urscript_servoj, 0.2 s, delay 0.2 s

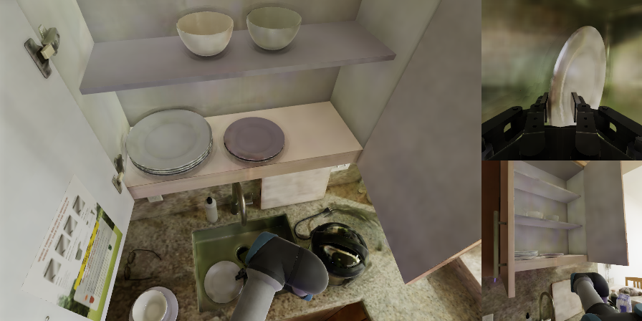R joints -220 -5 84 -139 -55 -226, 547 -98 48, 5 71 -71, 5 71 71, 27. Camera 147 5 1455, 63 -16 -76, -24 -97 0
servoj([-3.8411, -0.0824, 1.4622, -2.4186, -0.9670, -3.9387])
rq_move(174)

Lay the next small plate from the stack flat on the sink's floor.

servoj([-3.8372, -0.0773, 1.4687, -2.5069, -1.0256, -3.8967])
rq_move(173)
